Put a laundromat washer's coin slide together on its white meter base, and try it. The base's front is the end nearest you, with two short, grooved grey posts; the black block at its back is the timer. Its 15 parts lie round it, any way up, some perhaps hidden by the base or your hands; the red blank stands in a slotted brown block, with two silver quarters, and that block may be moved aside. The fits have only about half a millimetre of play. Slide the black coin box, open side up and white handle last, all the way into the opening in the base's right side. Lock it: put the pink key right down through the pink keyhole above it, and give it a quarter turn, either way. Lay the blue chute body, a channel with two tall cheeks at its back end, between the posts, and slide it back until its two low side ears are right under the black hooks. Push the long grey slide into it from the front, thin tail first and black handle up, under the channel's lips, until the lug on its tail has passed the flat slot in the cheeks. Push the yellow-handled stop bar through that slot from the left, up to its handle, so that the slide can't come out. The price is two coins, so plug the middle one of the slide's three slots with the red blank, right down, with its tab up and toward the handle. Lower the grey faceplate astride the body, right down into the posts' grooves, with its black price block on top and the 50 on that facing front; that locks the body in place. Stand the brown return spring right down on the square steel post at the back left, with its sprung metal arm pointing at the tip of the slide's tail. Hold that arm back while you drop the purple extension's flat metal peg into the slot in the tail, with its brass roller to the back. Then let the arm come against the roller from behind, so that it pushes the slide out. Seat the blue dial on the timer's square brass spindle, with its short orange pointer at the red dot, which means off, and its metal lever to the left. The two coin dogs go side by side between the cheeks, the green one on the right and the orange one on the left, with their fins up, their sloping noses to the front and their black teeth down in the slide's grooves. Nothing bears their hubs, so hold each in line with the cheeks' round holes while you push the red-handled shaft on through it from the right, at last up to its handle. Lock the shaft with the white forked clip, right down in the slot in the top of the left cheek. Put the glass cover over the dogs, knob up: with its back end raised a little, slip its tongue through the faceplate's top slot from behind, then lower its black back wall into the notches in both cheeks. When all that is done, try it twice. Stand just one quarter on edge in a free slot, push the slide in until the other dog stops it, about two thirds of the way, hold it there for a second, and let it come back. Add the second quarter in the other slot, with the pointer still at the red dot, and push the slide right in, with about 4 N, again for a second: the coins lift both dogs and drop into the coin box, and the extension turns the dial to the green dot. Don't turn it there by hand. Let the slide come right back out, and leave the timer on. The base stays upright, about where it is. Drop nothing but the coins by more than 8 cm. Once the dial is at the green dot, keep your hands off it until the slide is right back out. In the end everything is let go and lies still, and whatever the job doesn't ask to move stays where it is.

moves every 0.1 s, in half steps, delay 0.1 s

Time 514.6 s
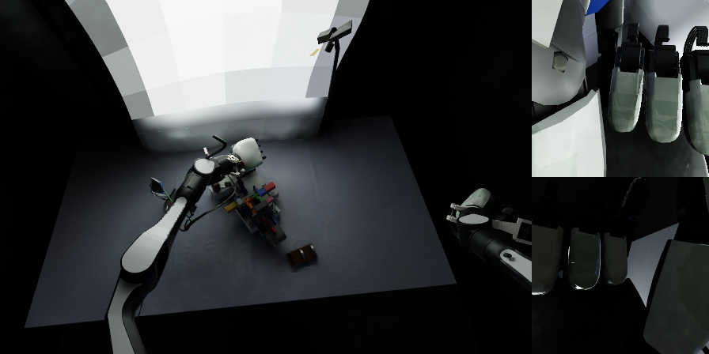C563 R643687294531583454472461412028 L471722370501600502583498556026

L498502498498502500506
L498502498498502500505
L500502498500500500505
L498496500
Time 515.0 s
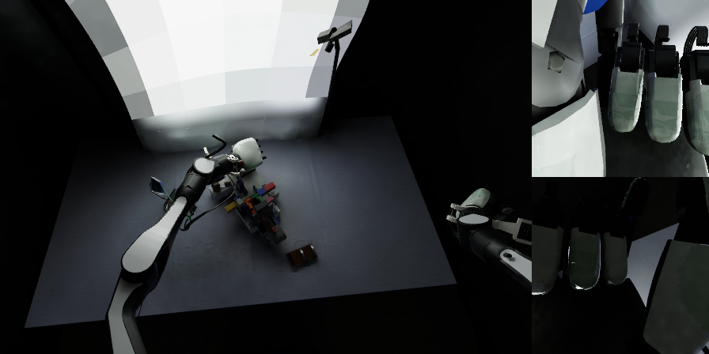C563 R643687294531583454472461412028 L471722370501600502583498556027

L496490502
L500480496
L507472493
L511450485
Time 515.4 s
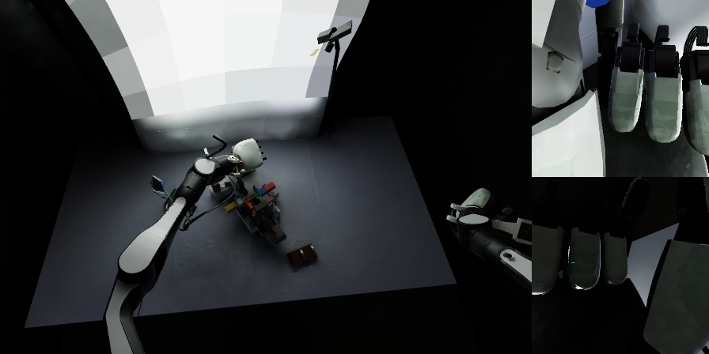C563 R643687294531583454472461412028 L473721367501600499583500555027

L513432483
L504446494508500501500
L494472505508500501500
L489490507
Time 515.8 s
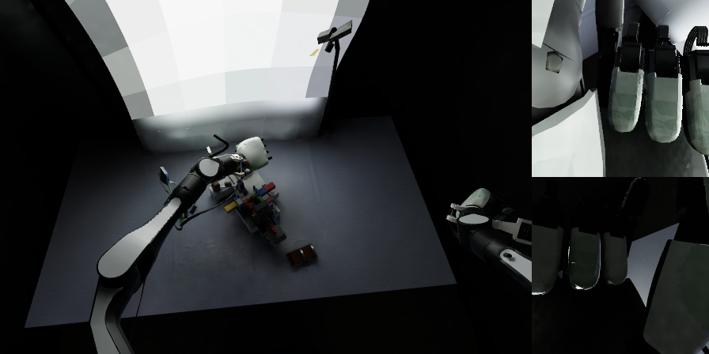C563 R643687294531583454472461412028 L476713364502600500584498555028

L491492507
L497490508
L498490506
L500494504
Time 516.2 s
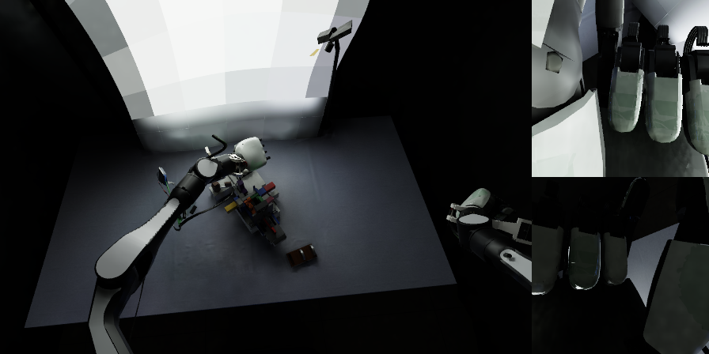C563 R643687294531583454472461412028 L474713365502600501583498556028

L498494504
L500496502
hold
hold
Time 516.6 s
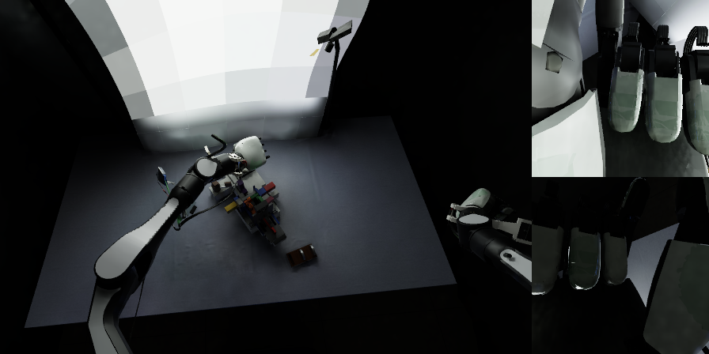C563 R643687294531583454472461412028 L474713365502600501583498556028

hold
L483492493496494498500
L463486483493490493500
L442478477493486491500
L426476474491482491500
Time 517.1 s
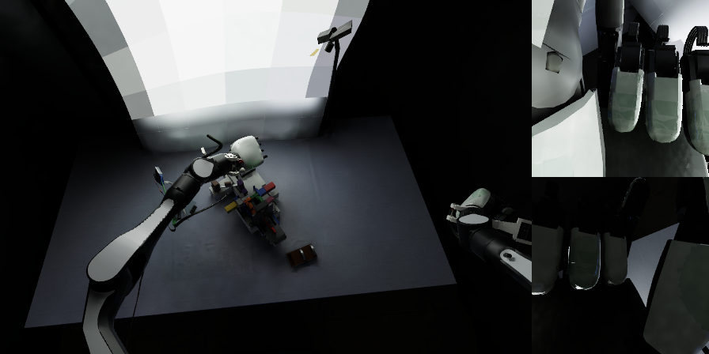C563 R643687294531583454472461412028 L470711362507600497580497560028

L426478476491482491500
L426488474491482491500
L426496468491482491500
L423500465489482491500
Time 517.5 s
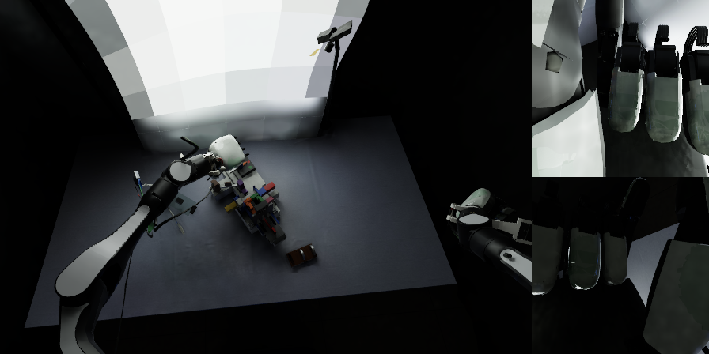C563 R643687294531583454472461412028 L459708357513599492573496569028

L442502475491486493500
L444508475491486493500
L440516471489484489500
L433520464487482487500
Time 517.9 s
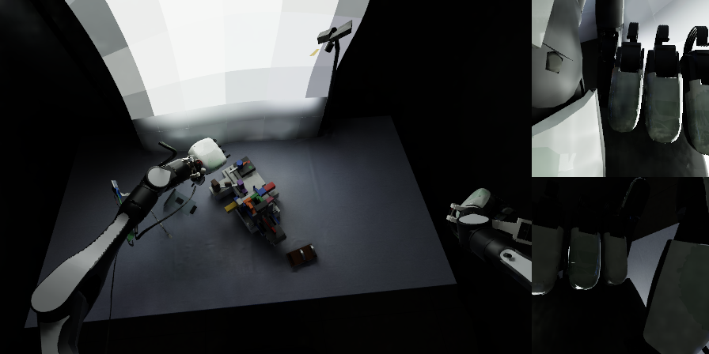C563 R643687294531583454472461412028 L447708353521597488565496576028

L448512478493486493500
L448518480492486495500
L446528477491486491500
L442536471489484489500
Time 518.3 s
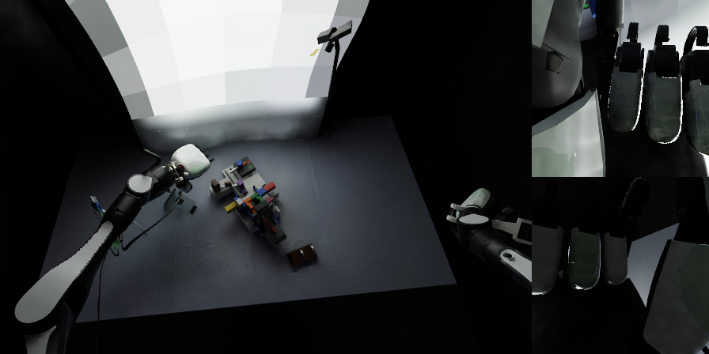C563 R643687294531583454472461412028 L436713347528594483556497583028

L450526480493486491500
L457522484493488493500
L467522485493490493500
L473522486494492496500
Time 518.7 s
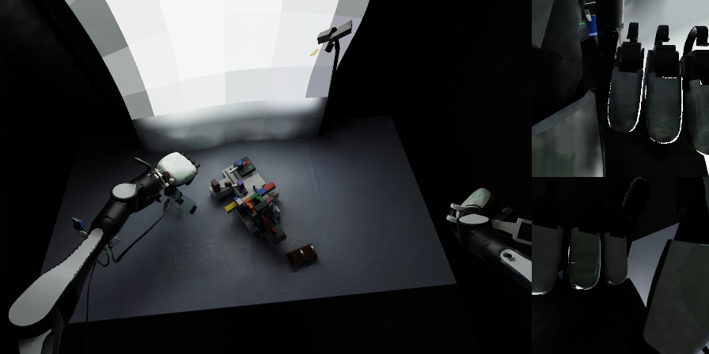C563 R643687294531583454472461412028 L428717344534592482549499587028

L479518486496494496500
L481514488496494496500
L483512493496496496500
L484510495496496498500
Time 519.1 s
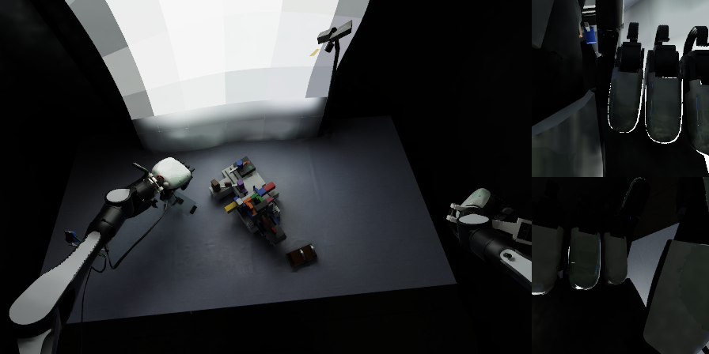C563 R643687294531583454472461412028 L424720342537591481546500589028

L489510493
L491510493498498498500
L491512493498498498500
L492508495
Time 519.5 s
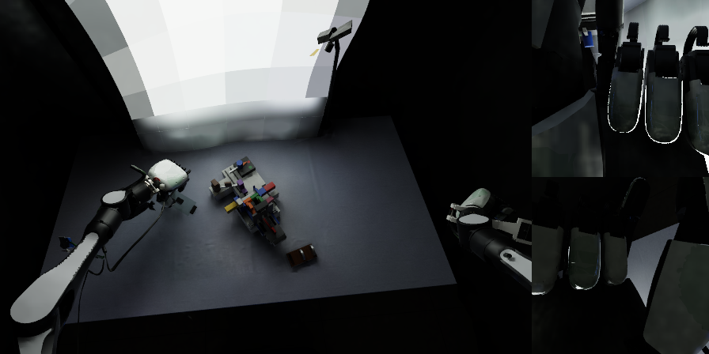C563 R643687294531583454472461412028 L422722341539590481544500590028

L496504498
hold
hold
hold
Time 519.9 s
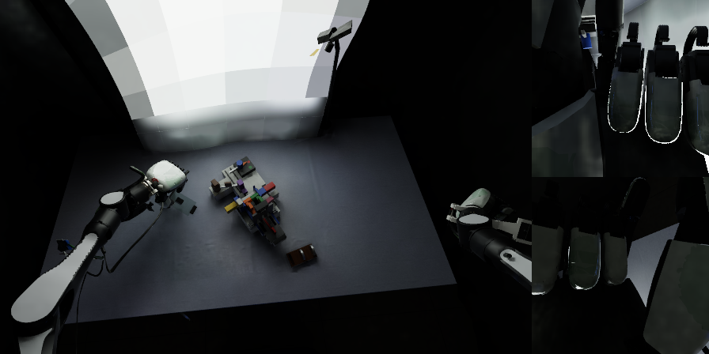C563 R643687294531583454472461412028 L421723340539590481543500590028

hold
L504514498
L508528499498500498500
L508544499
L508552501
L508544499
